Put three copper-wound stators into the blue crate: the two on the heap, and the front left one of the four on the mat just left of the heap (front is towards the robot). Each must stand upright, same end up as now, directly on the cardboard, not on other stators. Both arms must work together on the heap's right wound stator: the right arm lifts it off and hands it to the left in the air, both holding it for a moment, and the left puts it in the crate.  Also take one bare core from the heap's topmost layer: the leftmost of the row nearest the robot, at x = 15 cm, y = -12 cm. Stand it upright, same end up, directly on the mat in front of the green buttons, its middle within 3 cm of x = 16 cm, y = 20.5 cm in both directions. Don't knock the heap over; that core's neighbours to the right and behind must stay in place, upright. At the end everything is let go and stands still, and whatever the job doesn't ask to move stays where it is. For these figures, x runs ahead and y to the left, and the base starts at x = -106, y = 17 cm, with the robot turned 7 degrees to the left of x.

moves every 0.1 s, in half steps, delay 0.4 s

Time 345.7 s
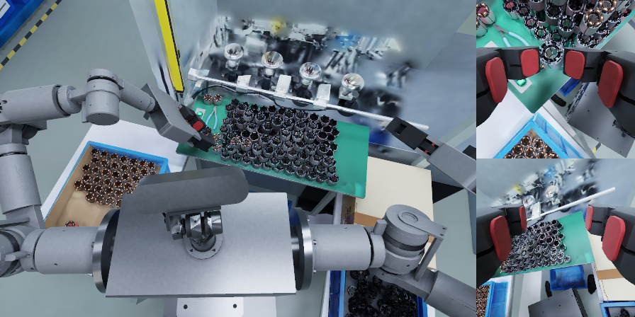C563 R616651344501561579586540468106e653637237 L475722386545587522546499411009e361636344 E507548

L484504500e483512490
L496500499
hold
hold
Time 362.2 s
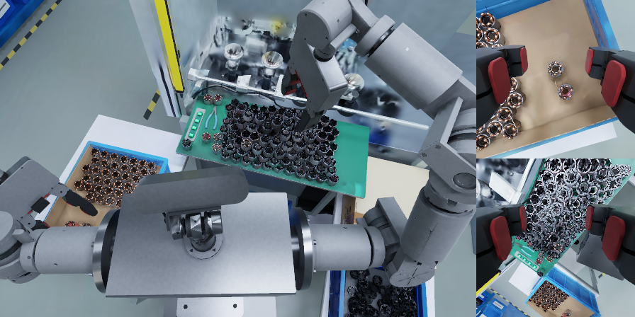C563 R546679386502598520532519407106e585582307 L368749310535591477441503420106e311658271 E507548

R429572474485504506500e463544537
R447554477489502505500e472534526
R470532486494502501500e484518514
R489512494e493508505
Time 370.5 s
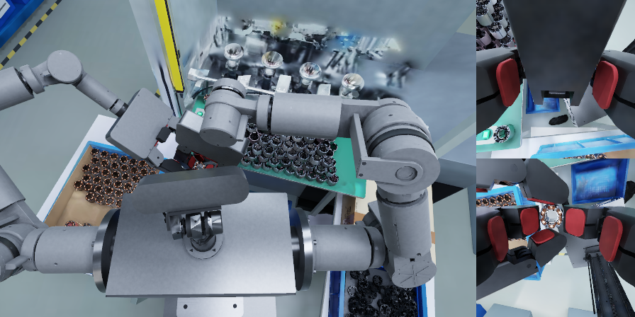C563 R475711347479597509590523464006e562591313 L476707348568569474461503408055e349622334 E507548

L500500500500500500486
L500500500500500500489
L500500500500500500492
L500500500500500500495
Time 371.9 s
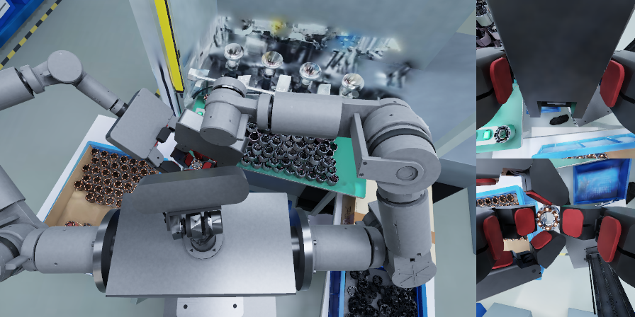C563 R474710348478597509590524464012e562590313 L476707348568569474460504408020e349622334 E507548

R498498502500500502527
R498498502500500500514
R498498500500500500505
R500500500
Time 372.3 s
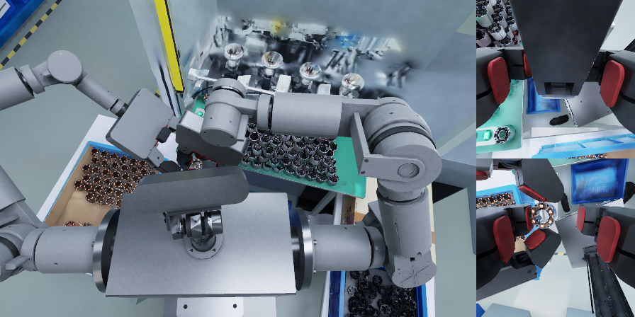C563 R476711347479598508591522464089e563591313 L476707347568569474460504408014e349622334 E507548

hold
R504484503e504496497
R512442502500502500505e514488488
R525398497e525480479
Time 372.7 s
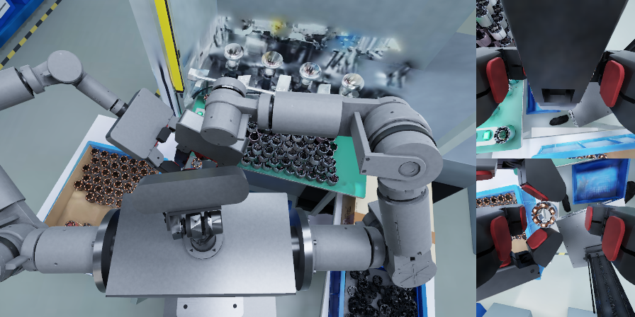C563 R475710347479597509590523464106e563591314 L476707347568569474461504408012e349622334 E507548

R534378486e532476474
R537388481e530478474
R528424484e521486481
R513468492e509494493
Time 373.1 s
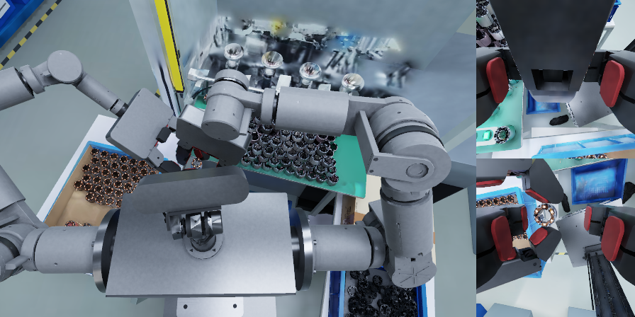C563 R477703348479597509590523463106e565589312 L476707347568569474461504408012e349622334 E507548

R503492496
hold
hold
hold
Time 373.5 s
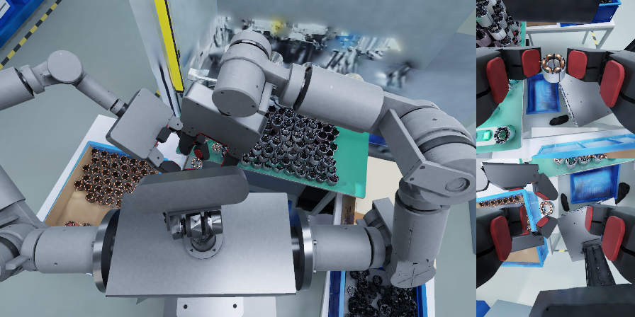C563 R483683345479597509590523463106e570586308 L476707347568569474461504408012e349622334 E507548

L494502499e492506499
L480506499499502494497e476526497
L458512500500504488497e453550490
L434524497498504486497e434574479
L410538494498504484497e422592463
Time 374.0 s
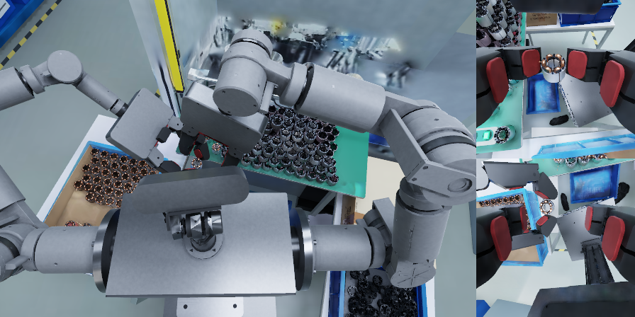C563 R483683345478597509590523463106e570585308 L476707348568569474461504408012e348623334 E507548

L389556485498502484497e415602442
L370572475500500486497e412602420
L355586456499498490497e417594396
L343594437499496494497e428578377
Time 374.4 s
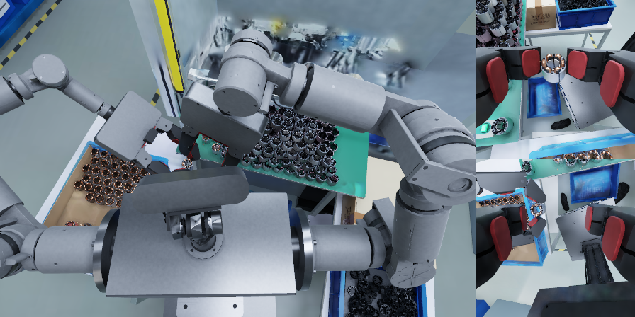C563 R483683345479597509590523463106e570585308 L466710348573562472459507409011e338634330 E507548

L340596414498494498497e439558365
L343590394498494502497e454534361
L352576381495496505497e469512369
L369560380493498507497e481496384
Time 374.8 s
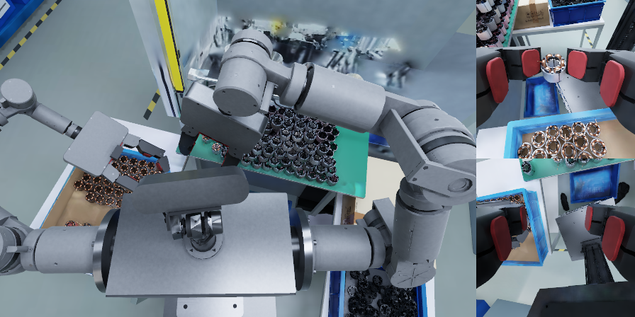C563 R483683345479597509590523463106e570585308 L438726341578555472460511409011e321653312 E507548

L392542389495498509497e491486404
L421526411495498507497e496482427
L455514445e499488460
L483506479e500496486
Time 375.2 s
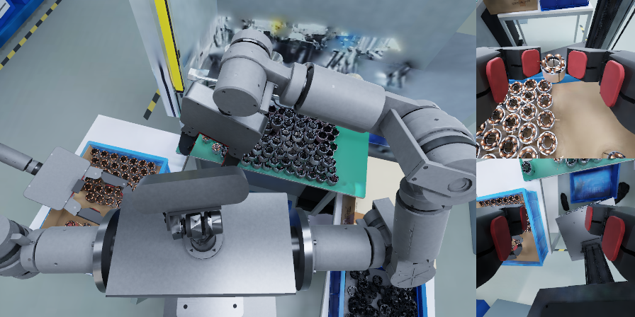C563 R483683345479597509590523463106e570585308 L407743320578556474462509408011e312660286 E507548

L497500495
hold
hold
hold
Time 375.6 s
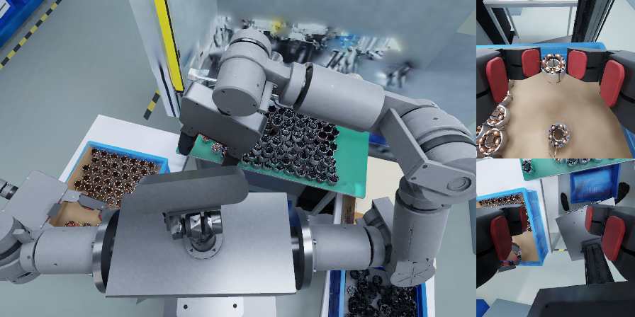C563 R482683345478597509590523464106e570585308 L392748304576559473464504407011e311657272 E507548

L501522504e500504512
L503572506e501514536
L502614502e503524553
L497602492e504522543
L497548492e501510520
L500508498
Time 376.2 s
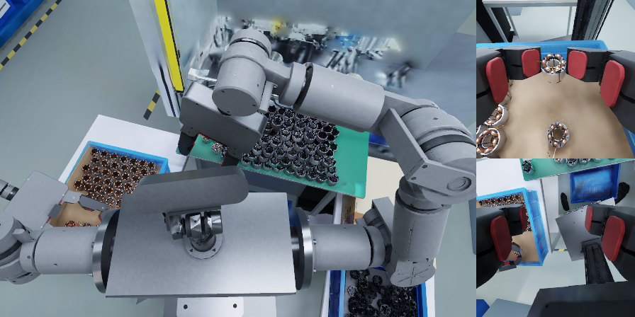C563 R482683345478597509590523464106e570585308 L392752304577558473463505407011e311658273 E507548

hold
hold
hold
L500500500500500502540
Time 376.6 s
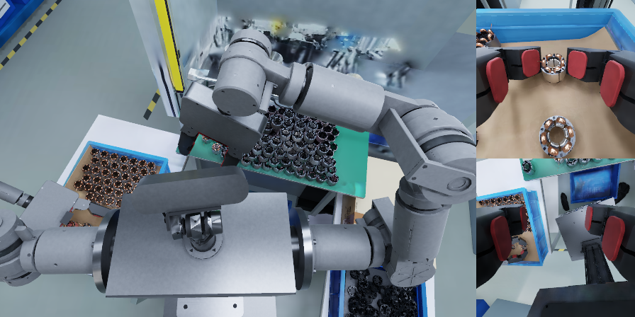C563 R482683345478597509590523464106e570585308 L392767303576559473463504407011e312661280 E507548

L500498500500500502540
L500498500500500500540
L500500500500500500540
L500500500500500500540
L500500498500500500527
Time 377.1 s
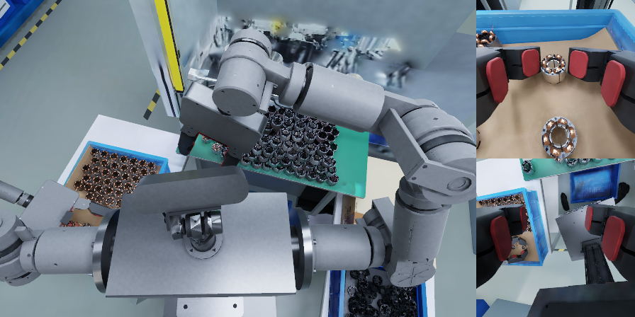C563 R482683345478597509590523464106e570585308 L392767304576559473463504407033e312661280 E507548

L500500500500500500511
hold
hold
hold
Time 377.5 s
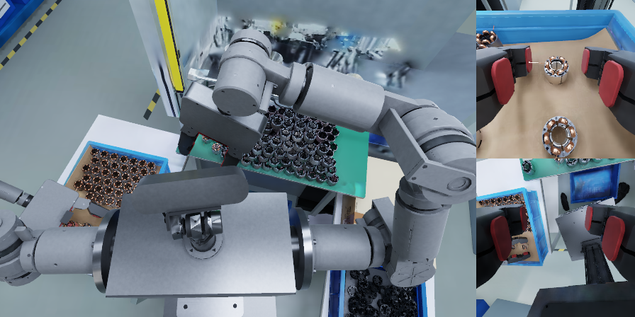C563 R482683345478597509590523464106e570585308 L392767304576559473463504407101e312661280 E507548

L505462507e500492488
L506386513500500498500e498478459
L502340502e499474437
L493376489500502502500e501482446
L493448489e502494474
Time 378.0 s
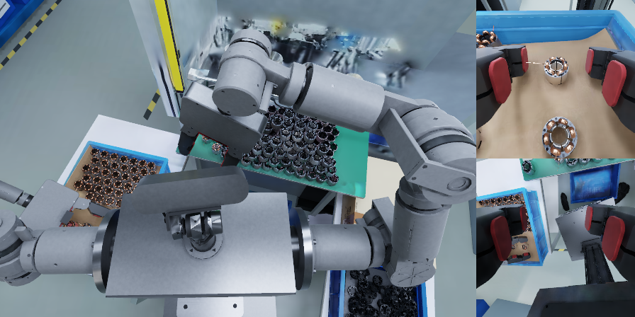C563 R482683345478597509590523463106e570585308 L392766304576559473463504407106e312661279 E507548

L498490498
hold
hold
hold
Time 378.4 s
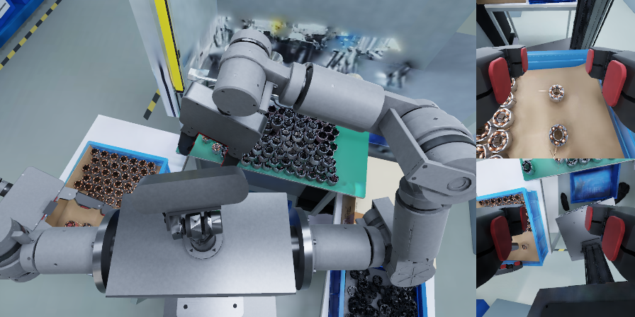C563 R482683345478597509590523464106e570585308 L393741304576558472463504407106e311657270 E507548

hold
hold
hold
hold
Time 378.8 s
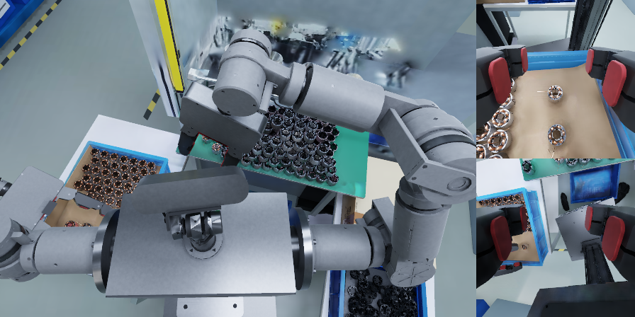C563 R482683345478597509590523463106e570585308 L393741303576559472463504407106e311657270 E507548

hold
hold
hold
hold
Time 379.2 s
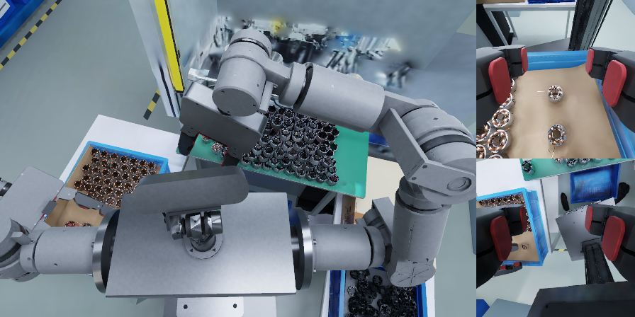C563 R482683345478597509590523463106e570585308 L393741303576559472463504407106e311657270 E507548

hold
hold
hold
hold
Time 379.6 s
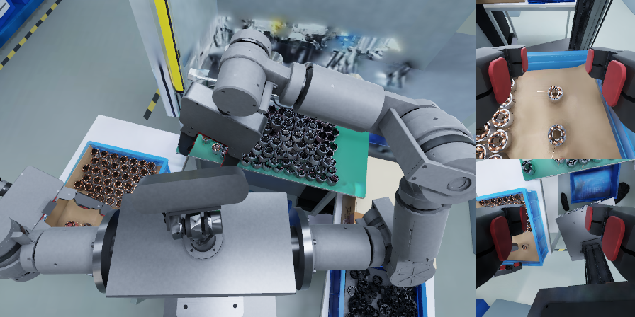C563 R482683345478597509590523463106e570585308 L393741303576559472463504407106e311657270 E507548

done
